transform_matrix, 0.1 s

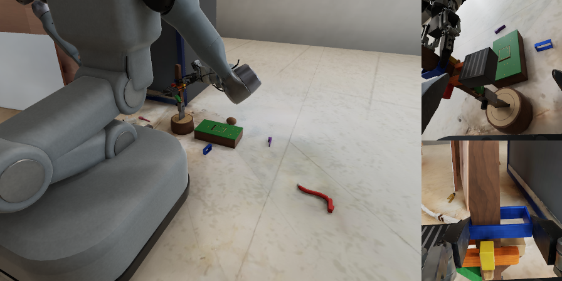R 422 9 297, 12 96 -26, 99 -12 2, 58. L 270 84 297, 33 -87 -36, -82 -7 -56, 101. Camera -670 -640 755, 76 33 -56, 40 -92 0
right matrix: 0.016 0.992 0.123 0.422 0.264 -0.123 0.957 0.009 0.964 0.017 -0.264 0.297; gripper: 0.058
left matrix: -0.464 -0.824 0.326 0.270 -0.481 -0.074 -0.873 0.084 0.744 -0.562 -0.362 0.297; gripper: 0.101

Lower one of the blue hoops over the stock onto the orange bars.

right matrix: 0.014 0.993 0.120 0.423 0.266 -0.120 0.957 0.009 0.964 0.019 -0.265 0.291; gripper: 0.017
left matrix: -0.463 -0.824 0.325 0.270 -0.481 -0.074 -0.873 0.084 0.744 -0.561 -0.362 0.297
